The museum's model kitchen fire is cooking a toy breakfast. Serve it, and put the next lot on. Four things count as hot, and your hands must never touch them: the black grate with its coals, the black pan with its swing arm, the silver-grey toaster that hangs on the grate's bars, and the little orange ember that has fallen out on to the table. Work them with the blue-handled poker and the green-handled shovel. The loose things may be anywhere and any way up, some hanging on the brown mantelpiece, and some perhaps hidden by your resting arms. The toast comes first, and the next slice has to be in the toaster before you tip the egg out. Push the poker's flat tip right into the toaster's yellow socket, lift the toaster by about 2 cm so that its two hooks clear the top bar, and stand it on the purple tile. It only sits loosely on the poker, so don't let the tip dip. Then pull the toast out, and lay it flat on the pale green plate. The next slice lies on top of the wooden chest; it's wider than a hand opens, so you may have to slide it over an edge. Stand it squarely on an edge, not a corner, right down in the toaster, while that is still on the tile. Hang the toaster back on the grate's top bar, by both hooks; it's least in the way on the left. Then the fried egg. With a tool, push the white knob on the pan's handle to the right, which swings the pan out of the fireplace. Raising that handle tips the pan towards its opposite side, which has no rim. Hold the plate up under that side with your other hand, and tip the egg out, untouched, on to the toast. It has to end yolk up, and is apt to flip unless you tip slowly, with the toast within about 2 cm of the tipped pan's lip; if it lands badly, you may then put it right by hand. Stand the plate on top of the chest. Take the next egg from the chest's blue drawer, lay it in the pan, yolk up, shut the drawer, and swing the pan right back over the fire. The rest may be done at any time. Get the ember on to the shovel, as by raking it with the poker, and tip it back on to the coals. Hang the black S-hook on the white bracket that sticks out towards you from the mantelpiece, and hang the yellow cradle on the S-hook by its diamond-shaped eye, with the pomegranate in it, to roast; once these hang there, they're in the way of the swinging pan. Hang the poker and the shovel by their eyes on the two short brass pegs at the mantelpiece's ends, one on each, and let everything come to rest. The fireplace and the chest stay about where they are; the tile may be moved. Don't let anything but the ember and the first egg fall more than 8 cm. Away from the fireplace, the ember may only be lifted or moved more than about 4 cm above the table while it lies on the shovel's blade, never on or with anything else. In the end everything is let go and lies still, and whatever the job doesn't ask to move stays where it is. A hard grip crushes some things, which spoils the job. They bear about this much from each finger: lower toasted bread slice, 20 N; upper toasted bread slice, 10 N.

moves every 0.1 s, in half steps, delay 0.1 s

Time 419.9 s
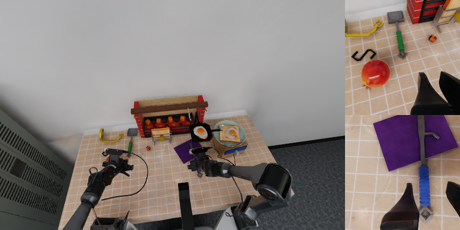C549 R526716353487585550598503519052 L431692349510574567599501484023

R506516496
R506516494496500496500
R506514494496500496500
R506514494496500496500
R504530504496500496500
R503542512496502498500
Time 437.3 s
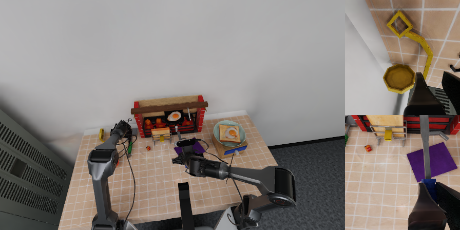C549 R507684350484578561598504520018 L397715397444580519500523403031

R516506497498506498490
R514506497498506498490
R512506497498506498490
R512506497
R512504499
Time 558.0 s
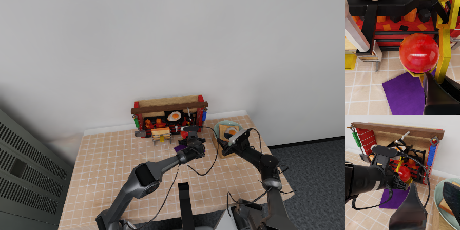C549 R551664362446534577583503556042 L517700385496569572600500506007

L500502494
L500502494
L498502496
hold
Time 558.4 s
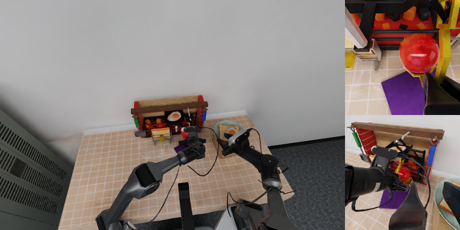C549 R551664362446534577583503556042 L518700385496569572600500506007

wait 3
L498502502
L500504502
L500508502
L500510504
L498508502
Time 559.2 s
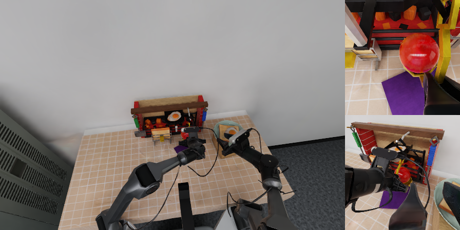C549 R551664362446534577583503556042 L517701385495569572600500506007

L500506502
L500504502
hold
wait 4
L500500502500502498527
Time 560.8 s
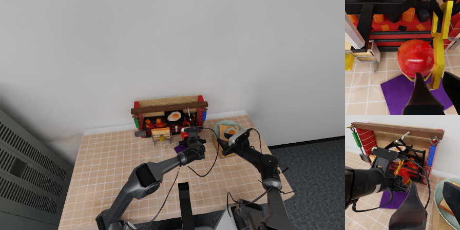C549 R551664362446534577583503556042 L518700385496568574600500505033

L496508496
L496510498
L497494482
L499478464
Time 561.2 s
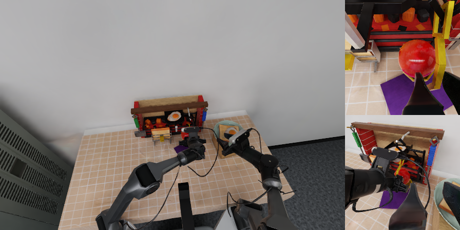C549 R551664362446534577583503556042 L518700385496568574600500505033

L498466454
L500460444
L482462444492498503500
L464464445487498507500
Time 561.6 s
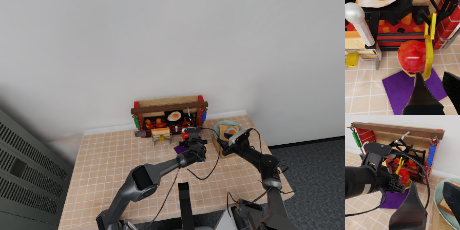C549 R551664362446534577583503556042 L518693380498567574600498505033

L411476463475498516500
L367486478462500523500
L337500485454504523500
L320510488448506522500
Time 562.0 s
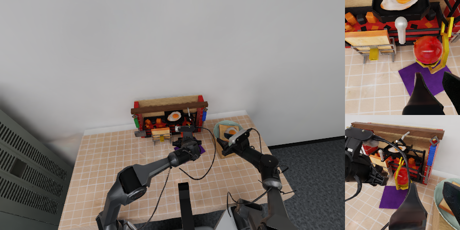C549 R551664362446534577583503556042 L505687375493575566600505504033

L323514474447512514500
L331516461447516508500
L338514441448522496500
L347510428451526486500
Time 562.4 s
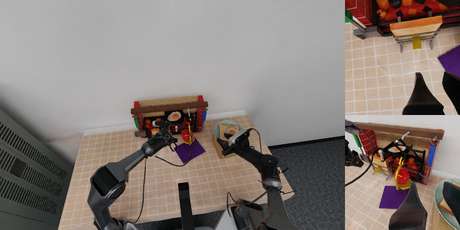C549 R551664362446534577583503556042 L475687373490589545599513497033

L365504409460532475500
L381500401469536465500
L410492399487538457500
L433484403502538452500
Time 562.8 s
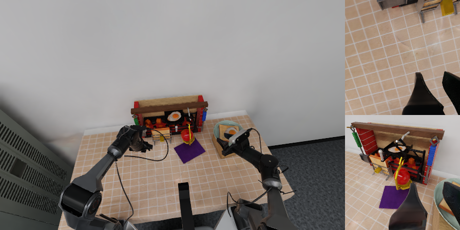C549 R551664362446534577583503556042 L449686359506597525598499482033

L458476415522536454500
L473470428538532455500
L486464445553526462500
L491460459567522467500
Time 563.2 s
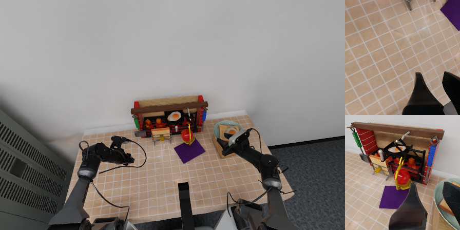C549 R551664362446534577583503556042 L439683345533589532591479465033

L492456475578514482500
L489452487585508493500
L490458495574502502500
L492464501562500505500
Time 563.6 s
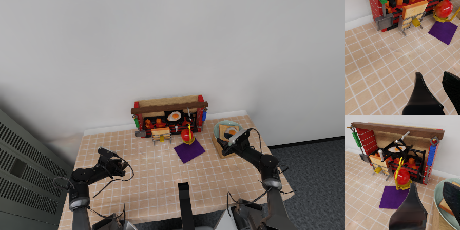C549 R551664362446534577583503556042 L435676340541566563588490453033

L500474504538500501500
L506482504520502498500
L508488505508502495500
L508492503504502494500
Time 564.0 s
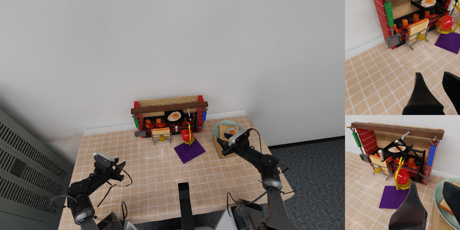C549 R551664362446534577583503556042 L433673339538554575588504453033

L508494503502502494500
L510494503503502492500
L510494503503502492500
L508494503503502492500
L510494503503502492500
L510494503503502492500
L510494503503502492500
L510494503503502492500
L510494503502502494500
L508496503502502494500
L506496502
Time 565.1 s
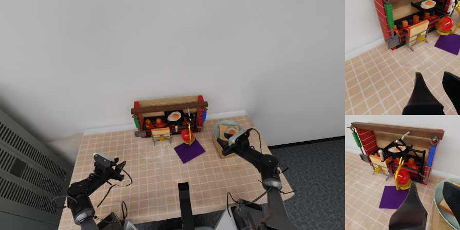C549 R551664362446534577583503556042 L434673339538553576588504453033

L506496502
L506496500
L506496500
L506496500
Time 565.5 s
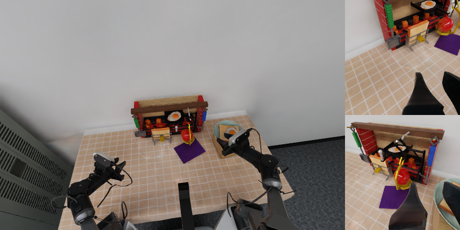C549 R551664362446534577583503556042 L434673339538553576588504453033

L506496502
L506498502
L506496502
L506496502
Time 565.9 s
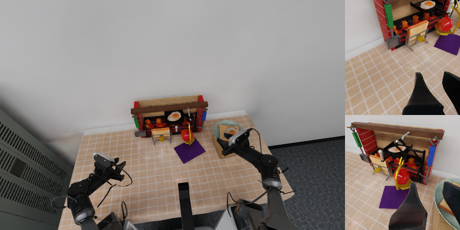C549 R551664362446534577583503556042 L434673339538553576588503453033

L506496502
L504496502
L504496502
L506496502
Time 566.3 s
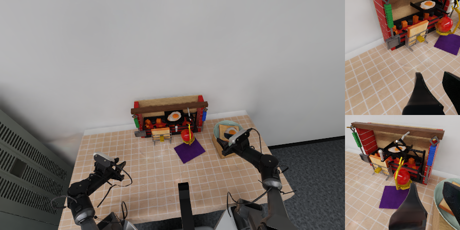C549 R551664362446534577583503556042 L434673339538553576588503453033

L506496502
L506496502
L504496502
L504496502
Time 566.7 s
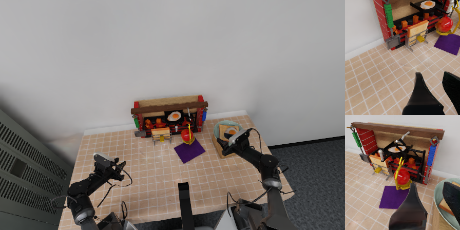C549 R551664362446534577583503556042 L434673339538553576588503453033

L504496502
L506496502
L506496502
done
